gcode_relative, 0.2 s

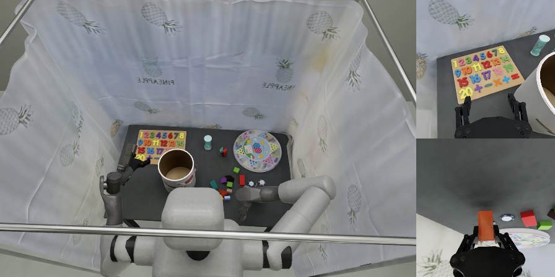R 358 -274 63, 38 -32 -87, 50 86 -10, 29. L 471 329 211, 79 -20 -58, -25 -97 -1, 72. Camera -121 -33 1366, 53 2 -85, 4 -100 0

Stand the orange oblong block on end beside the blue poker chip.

T1 G91 G1 X3.6 Y7.7 Z-0.5 A-1.8 B-7.8 C1.2 S14.1
